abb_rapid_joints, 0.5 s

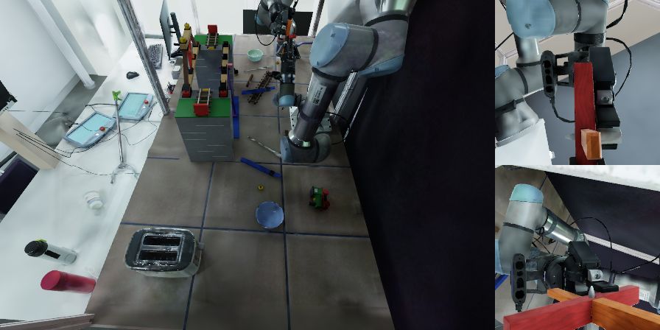R joints 41 -63 124 -25 137 -89, 256 -42 512, -20 92 -32, -38 23 90, 26. L joints -12 -129 -92 -226 -89 195, 223 -7 507, 2 -75 66, 90 30 31, 20. Camera 384 1118 1019, 2 -57 -82, -100 -5 1
T_ROB_R: MoveAbsJ [40.7,-62.5,123.9,-25.1,136.9,-89.1], vmax, fine, tool0;
T_ROB_R: g_MoveTo 25.6;
T_ROB_L: MoveAbsJ [-12.0,-129.0,-92.3,-226.0,-89.3,195.2], vmax, fine, tool0;
T_ROB_L: g_MoveTo 19.8;

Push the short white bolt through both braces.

T_ROB_R: MoveAbsJ [43.9,-63.8,124.1,-22.1,139.4,-86.3], vmax, fine, tool0;
T_ROB_R: g_MoveTo 25.5;
T_ROB_L: g_MoveTo 0.1;
